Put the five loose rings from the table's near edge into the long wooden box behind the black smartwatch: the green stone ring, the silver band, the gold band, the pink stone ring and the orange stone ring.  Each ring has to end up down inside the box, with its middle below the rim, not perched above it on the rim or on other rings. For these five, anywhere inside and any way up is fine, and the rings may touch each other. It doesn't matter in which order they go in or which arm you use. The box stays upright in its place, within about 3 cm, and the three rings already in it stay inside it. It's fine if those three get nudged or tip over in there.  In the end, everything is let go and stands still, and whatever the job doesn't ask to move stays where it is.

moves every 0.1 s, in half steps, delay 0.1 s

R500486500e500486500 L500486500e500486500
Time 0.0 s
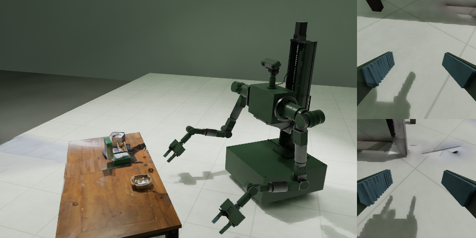C520 R479781799431567473465501594086e604748852 L557796620430567475465497593086e688750662 E500530

R498468499e499472497 L498474506e499472502
R498460499e499464497 L498464506e499464502
R498460499e498462499 L499464504e500464500
R497460501e498462499 L500466504e502464501
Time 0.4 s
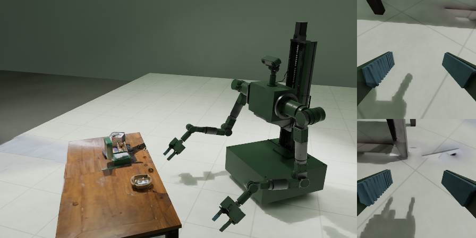C520 R479776799431567473465501594086e604744852 L557791620430567475464497593086e688746662 E500530

R497460501e498464499 L500464504e501464503
R498462499e498464499 L499464504e499464502
R498462499e498464499 L499464504e499464502
R498462499e499464497 L499466502e500464500
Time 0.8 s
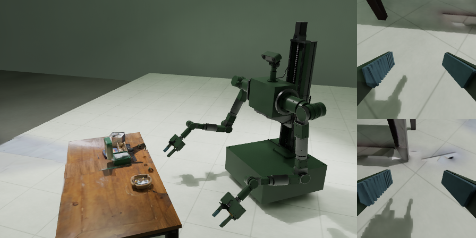C520 R479769799431567473465501594086e604737852 L557784620430567475464497593086e688739662 E500530

R498460499e499464497 L499466502e500464500
R497460501e498462499 L499464504e499464502
R497462501e498462499 L500464504e501464503
R498462499e498464499 L500466504e502464501
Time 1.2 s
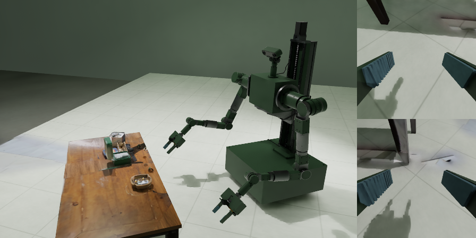C520 R479762799431567473465501594086e604730852 L557777620430567475464497593086e688732662 E500530

R498460499e498464499 L499466504e500464500
R498460499e499464497 L499464504e499464502
R498462499e499464497 L499464502e499464502
R497462501e500464500 L499466502e500464500
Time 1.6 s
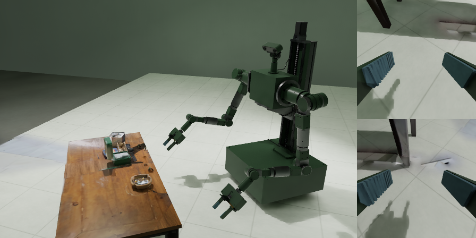C520 R479755799431567473465501594086e604723852 L557770619430567475464497593086e688725662 E500530

R498460499e498462499 L499464504e500464500
R498460499e498462499 L499464504e499464502
R497462501e500464500 L499466504e501464503
R499462502e500464500 L499464504e502464501
